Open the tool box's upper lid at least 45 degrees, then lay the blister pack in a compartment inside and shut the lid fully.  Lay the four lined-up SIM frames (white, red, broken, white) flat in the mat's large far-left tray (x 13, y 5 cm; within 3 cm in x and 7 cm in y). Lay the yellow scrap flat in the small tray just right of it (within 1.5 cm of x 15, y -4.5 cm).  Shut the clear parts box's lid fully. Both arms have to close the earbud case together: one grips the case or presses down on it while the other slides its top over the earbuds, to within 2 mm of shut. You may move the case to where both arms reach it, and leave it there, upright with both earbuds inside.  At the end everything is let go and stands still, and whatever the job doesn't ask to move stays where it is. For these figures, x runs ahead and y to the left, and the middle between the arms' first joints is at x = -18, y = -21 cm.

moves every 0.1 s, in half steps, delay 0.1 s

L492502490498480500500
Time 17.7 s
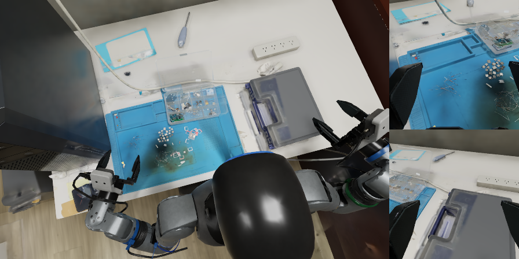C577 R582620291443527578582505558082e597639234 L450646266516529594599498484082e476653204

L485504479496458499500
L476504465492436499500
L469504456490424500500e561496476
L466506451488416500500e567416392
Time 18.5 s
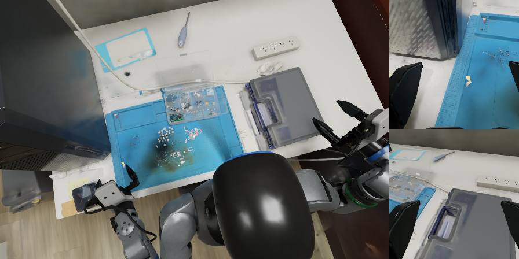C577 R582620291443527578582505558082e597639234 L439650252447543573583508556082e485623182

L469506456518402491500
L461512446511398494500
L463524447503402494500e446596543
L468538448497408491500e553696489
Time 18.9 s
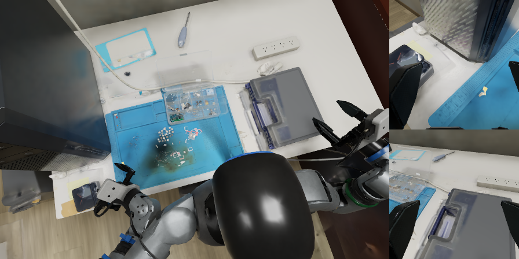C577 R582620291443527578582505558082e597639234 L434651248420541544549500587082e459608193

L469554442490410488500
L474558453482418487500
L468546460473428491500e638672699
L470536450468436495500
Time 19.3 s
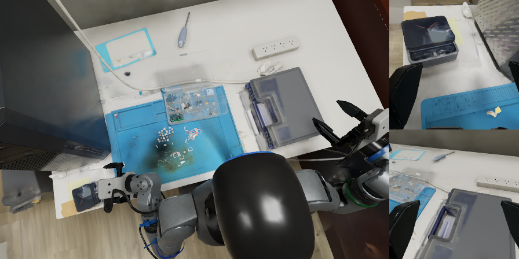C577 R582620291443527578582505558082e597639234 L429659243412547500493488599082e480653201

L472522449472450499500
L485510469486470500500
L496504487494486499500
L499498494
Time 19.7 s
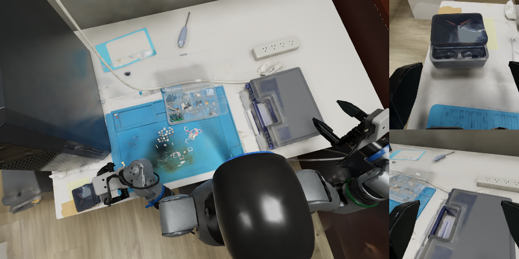C577 R582620291443527578582505558082e597639234 L425664237419548466462501592082e488662223

hold
hold
hold
hold
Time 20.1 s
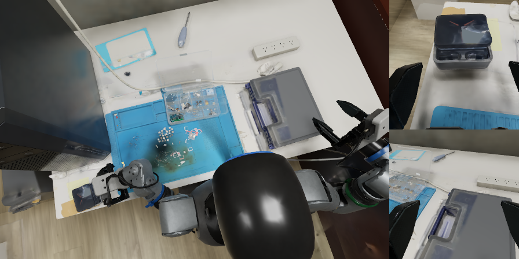C577 R582620291443527578582505558082e597639234 L425664236420548464461502592082e488662223

L496526499
L492552499502498502500
L487566496
Re500500500 L488538500e516500501
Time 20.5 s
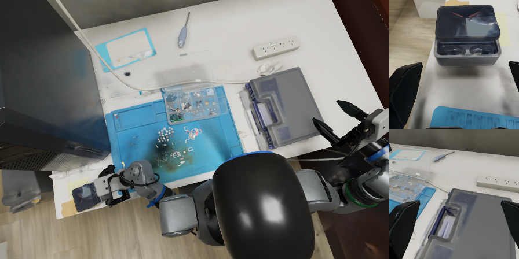C577 R582620291443527578582505558082e597639234 L424670235421548463459503591082e490662222

L488536498500498502500e513500506
L483524495499498504500
L476518486497498508500
L472506487497500508500
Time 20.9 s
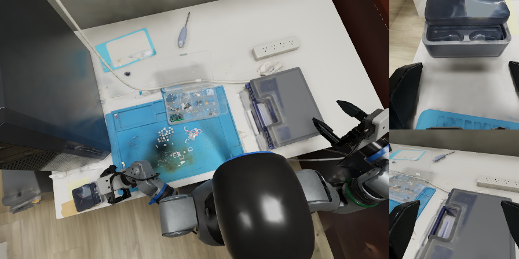C577 R582620291443527578582505558082e597639234 L422676235420547463459502591082e492662222

L472504485497500508500
L484504489
L493504493
L499504496498500500474
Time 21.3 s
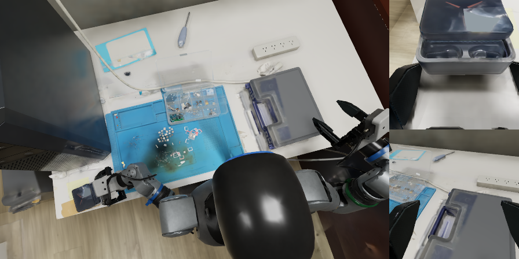C577 R582620291443527578582505558082e597639234 L418677233418543463459501591082e490662221

L501504496498500500474
L501504496498500498480
L501502496498500498481
L501504496498500498480
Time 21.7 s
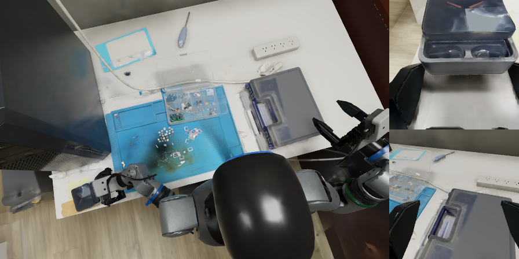C577 R582620291443527578582505558082e597639234 L418677233418543463459500591076e490662221

L502480498
L504456499
L504458501e498502514
L497470504e502502514
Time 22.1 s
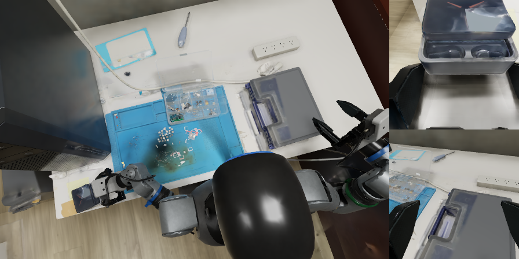C577 R582620291443527578582505558082e597639234 L419674233419544462459504591076e490662221

L498486502
L496486499501498506490
L495488503503500507490
L495490503
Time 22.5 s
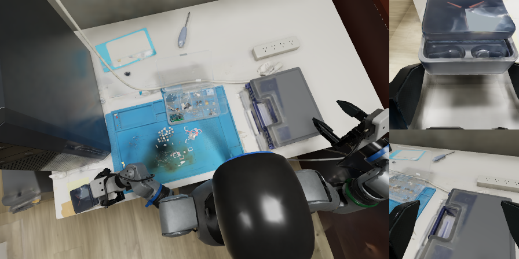C577 R582620291443527578582505558082e597639234 L419672233419544461459504591076e490662223

L497492504
L498494502
hold
hold
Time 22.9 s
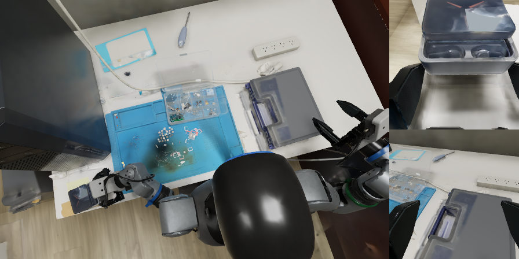C577 R582620291443527578582505558082e597639234 L418671233418543462458502591076e490662223

hold
L501492504500520500490
L503484509500542500490
L507478517500568498490
L510474526503582496490
Re501492480 L517478529505588497490
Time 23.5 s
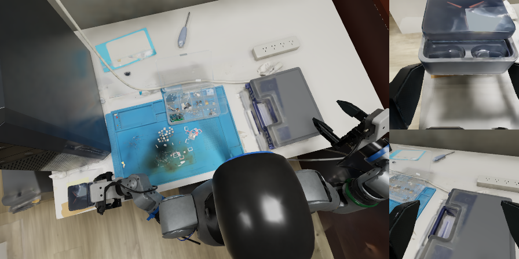C577 R582620291443527578582505558082e597639234 L419669234411543485485503599076e492659212

Re502488476 L522484524505586497490
R496496499 L529492521506584499490
R498494500 L529492519508584501490
L530496515506582501490
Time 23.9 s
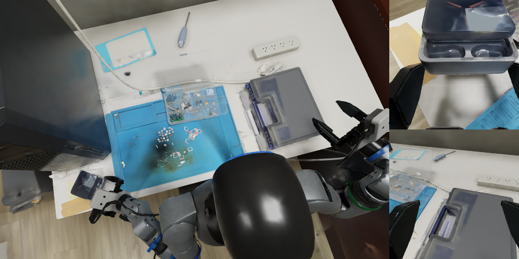C577 R582620291443528577581506558082e597638231 L423667238417545534539502592076e494647193

L532500512504584501490
R481514507497486493460e504488487 L542500517504582503490
R461530514494470489460e508484491 L549502521502582502490
R444540517491458484460 L565500538500582502490
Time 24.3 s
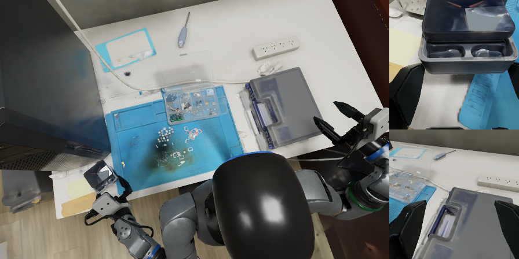C577 R582621291443528577581504559069e597637231 L430667242442544569576499565076e494638186

R440542518491456484460 L575498548500582502490
R442546518491456482463 L587498560500580502490
R442548516491456484479 L592500567500580502490
R445548511491458482500 L600500566498578500490
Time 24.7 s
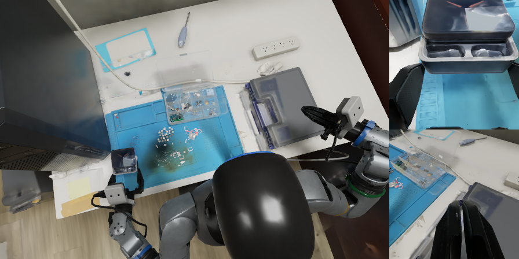C577 R570628295427540555560501580001e600634234 L447667255492543590600500509076e485636185

R446548507491460482500 L605500561498578500490
R447550499491460480500 L615500548498578498490e450520530
R448552493491460480500e511476528 L621502541498578498490e453524538
R445562478492456474500e510474524 L625504530498574498490
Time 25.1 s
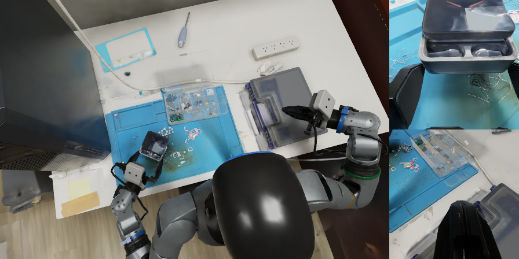C577 R561637296420551532537500593000e602631241 L468667267538542582591501458076e474638190

R438568469495452473500 L630508523496574499490
R437572453497452471500 L634514513496572497490
R439574443499452469500 L639518508494574497490
R440576435500452467500 L634524499494570497490
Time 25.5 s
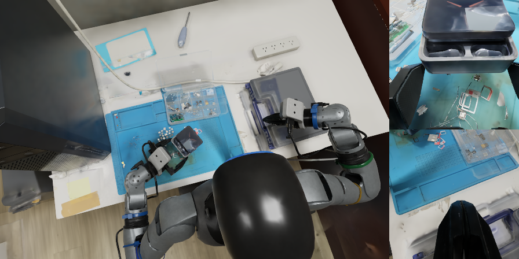C577 R550648290425565507510500600000e603627247 L492667272571543556561502420076e465643201

R440574435502452468500 L627528492494566497490
R449566440499460471500 L593532488492546497490
R460560448496468475500 L561532488490528498490
R479538468496482485500 L532532493492510499490
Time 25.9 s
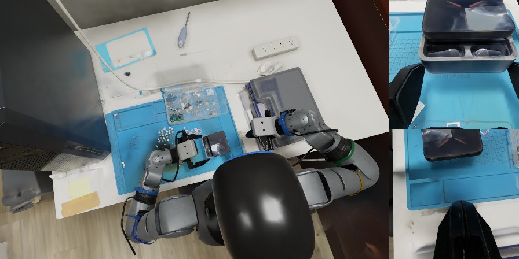C577 R540660280438578489482499598000e602626255 L513671271587543526527502404076e462649215

R493520481497492493500 L518528499
R499506494 L508516503
Re501492504 L503504505
Re501492504 L501498506
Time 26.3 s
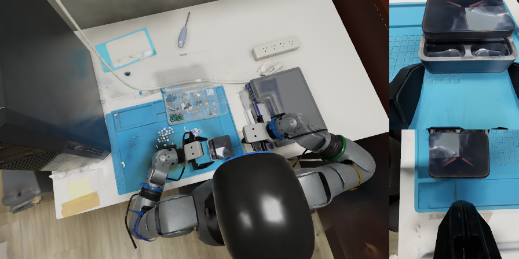C577 R539663276443581484476502597000e601626258 L516676270587544521523499403076e463651217

R496498499 L501498506
R496498499 L501498506
L499498506
L499498504
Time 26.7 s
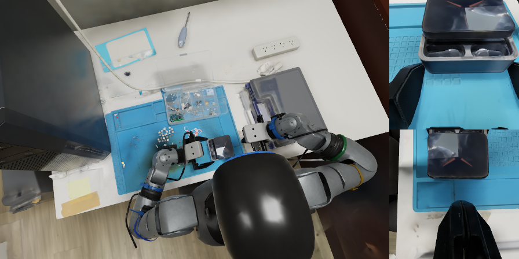C577 R538663277443581485476502597000e601626258 L516676270588544521523500403076e464651217

L499496504
L499498504
L498498502
hold
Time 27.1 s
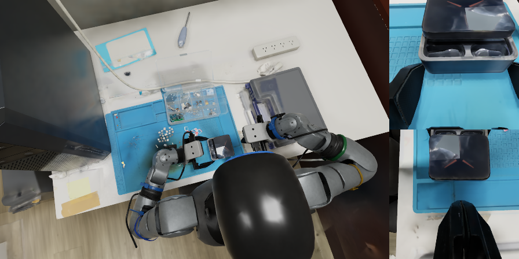C577 R538663277443581485476501597000e601626258 L516676271588543521524499403076e464652217

hold
hold
hold
R480518497
R461536493500496498500
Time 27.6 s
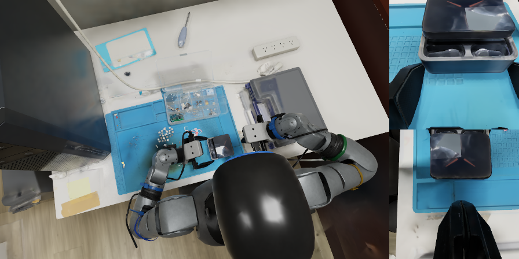C577 R538663277443580485476501597000e600626259 L516676271588543522524499403076e464652217

R457536491
R466528488
R470516487
R468508486
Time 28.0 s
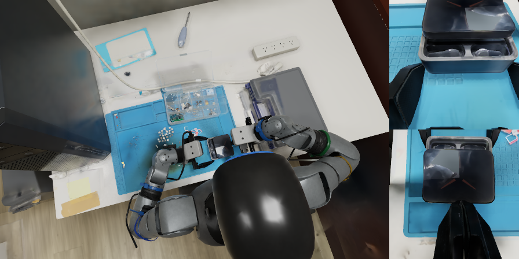C577 R530668275443580483474501596000e595632265 L516676271588543522524499403076e464652217

R469506489
R469506489
R483506493
R493506495
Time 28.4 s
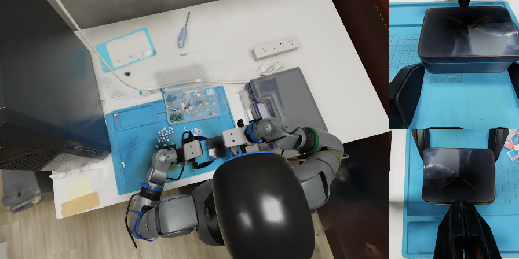C577 R524668274444581484474502597000e590635269 L516676271587543522525499403076e464651217

R516500501 L504498499
R537494506 L504498499
R532494505 L504498499
R505488507503498507500
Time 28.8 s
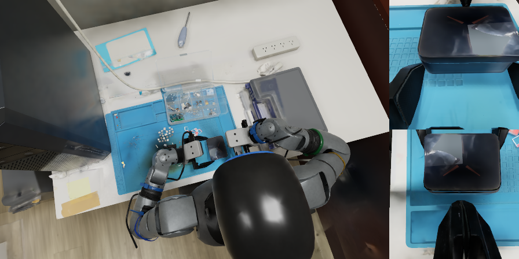C577 R529669274446582484475503597000e593634267 L516675271588542522524499403076e464652217

R494492501501498506500
R498496500
hold
hold
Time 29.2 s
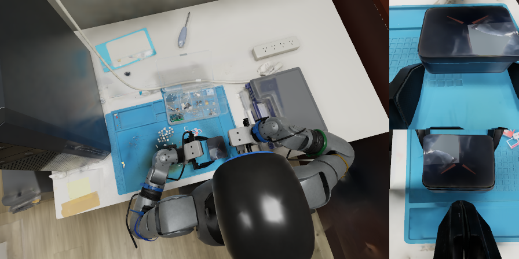C577 R529668275444581484474501597000e594633266 L516675271588542522524499403076e464652217

hold
hold
L500502502500502500514
L500502500500502500507
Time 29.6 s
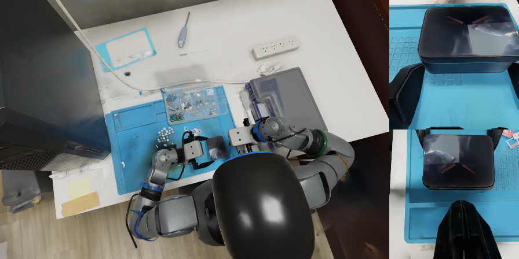C577 R529667275443581484474501597000e594633266 L516675271588543522524499403076e464652217

L498502500500500500505
hold
hold
hold
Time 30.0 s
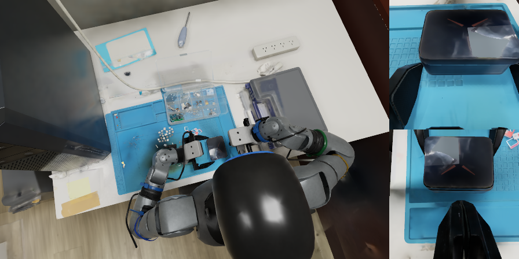C577 R529667275443581484474501597000e594632266 L516675271588542521524499403081e463651217

R519480509500500498500 L484480497496500513500
R537460519 L471458493493500529500
R553456548504500489540 L463456502495510542500
R554460574505500481540 L463468512496520546500
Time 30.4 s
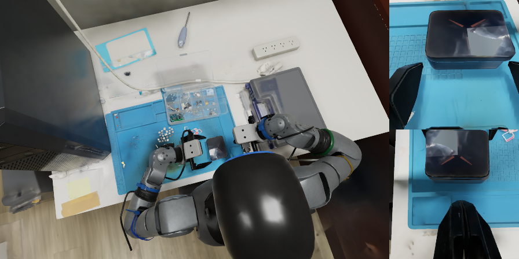C577 R532665276445582484475502597000e596630265 L514673270584550520524500403081e461649218

R560468600509500473530 L459490527499536555460
R569476607507502469511 L458504531496546560460
R583494594512500455500 L453516538497550566469
R594504577514498444500 L448520540497550566488
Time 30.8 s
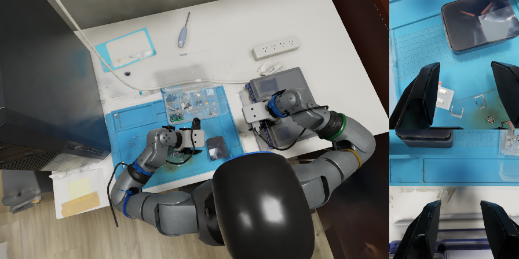C577 R543658293460591488472501596040e597619270 L507668276564577503496507400044e453641238

R587512550514496444500 L454520533496540556500
R575514533512496451500e494460509 L461518526496532544500e506450558
R546510518509498471500e497472504 L475512514498516526500e501464531
R523506510504500487500 L487506506498506512500
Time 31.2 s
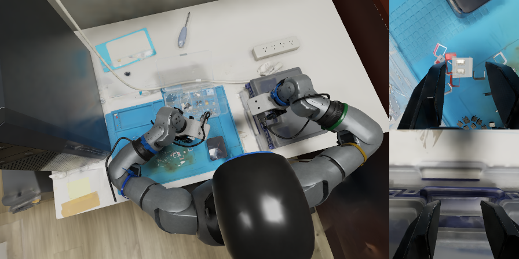C577 R556659301489599494468502595040e595612273 L500670281535593489469501405037e454633252

R509504506 L497504504
R505498509 L496496510
R504496511 L498494512
R504496511 L498494512
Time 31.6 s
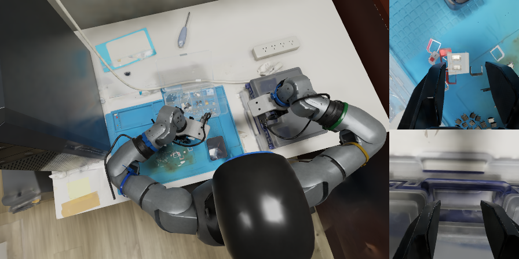C577 R558660300492599493467504594040e595611274 L499672280532594486467497406037e454631254

R503498509 L498496510
R501498506 L499496508
R501498504 L499496506
L499496504
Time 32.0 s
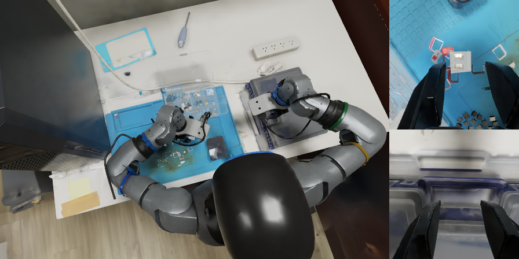C577 R558660301492600495468503595040e595611274 L499671281532594487467498405037e454631254

hold
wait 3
R509498508500504500500
R518498515500508500500
R514498513
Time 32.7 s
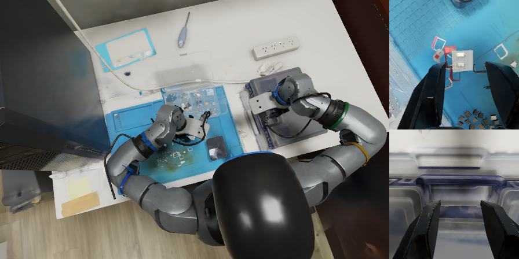C577 R559660302493600496470502595040e595610273 L499671281533594488468499405037e454631254

R503500505
hold
hold
hold
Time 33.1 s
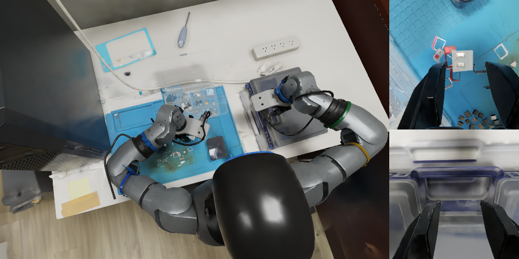C577 R560660304493600496472502596040e595610273 L499671281533594488468499405037e454631254

R494500509
R490500521
R493500519
R501502508
hold
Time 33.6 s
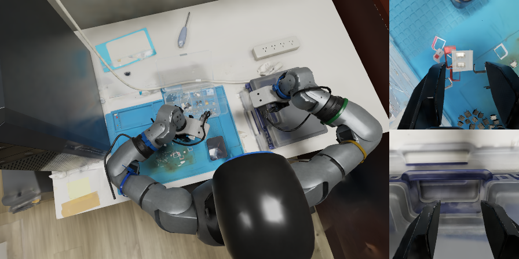C577 R559659307492600496472502596040e594611275 L499671281533594488468499405037e454631254

hold
hold
R505500485500496500500
R507500469
R503498472
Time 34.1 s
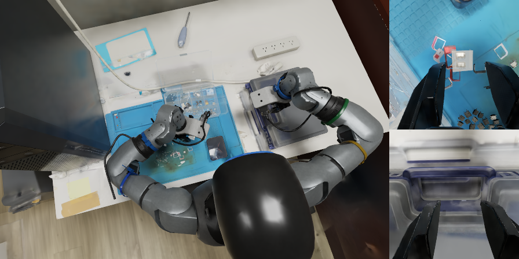C577 R560660306493600496472502596040e594611275 L499671281533594488468499405037e454631254

R494496487
R496498497
hold
hold
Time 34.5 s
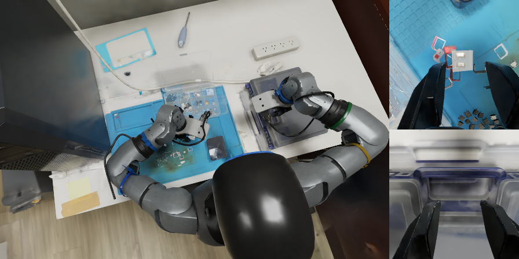C577 R560660303493600496470502596040e596610273 L499671281533594488468499405037e454630254

R498522498
R498546498
R500562498 L502516502500496500500
R504568501 L504532503500494500500e500496502
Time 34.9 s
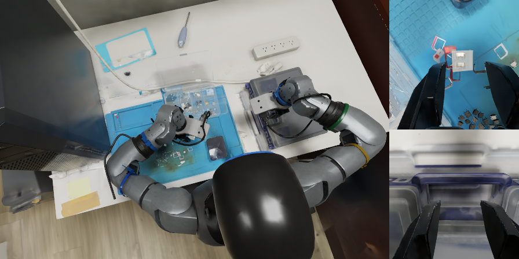C577 R560663302491599495471502596040e596612273 L499671281533594488468499405037e454630254

R504562503 L502538502e498494502
R504556503 L501536494
R504534503500498498540 L503524492496500499475
R504516501500498498540 L501512494498500500475
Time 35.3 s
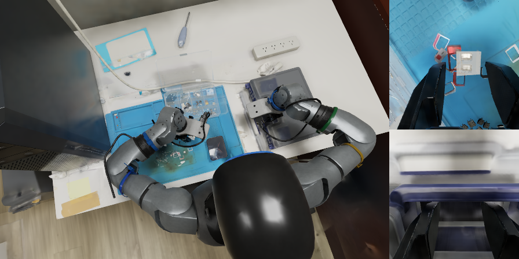C577 R560674302491599495472502596040e595617273 L499675283532594490471500404037e454630254

R502506500500498498528 L501506496498500500486
R500504498500498498523 L501506496498500500491
R502504498500498498523 L501506494498500500491
R500504498500498498523 L501506494498500500491
